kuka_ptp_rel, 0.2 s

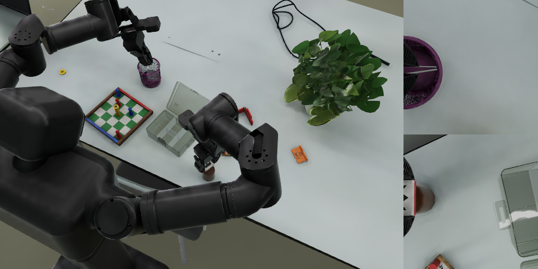R joints 61 -123 -51 -124 -82 65 9, 355 -258 84, 4 4 -100, 91 -41 2, 39. L joints -88 19 -93 -48 33 42 -60, 639 135 112, 11 -32 -94, -94 -35 1, 8. Camera -166 -492 1236, 46 23 -86, 44 -90 0

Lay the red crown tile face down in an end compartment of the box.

R: PTP_REL {A1 -1.25, A2 5.66, A3 -0.90, A4 -4.29, A5 1.72, A6 -4.23, A7 -1.76}
R: GRIP(28.5)
L: PTP_REL {A1 -0.40, A2 -0.75, A3 1.24, A4 3.00, A5 2.78, A6 -0.15, A7 -5.70}
L: GRIP(8.3)
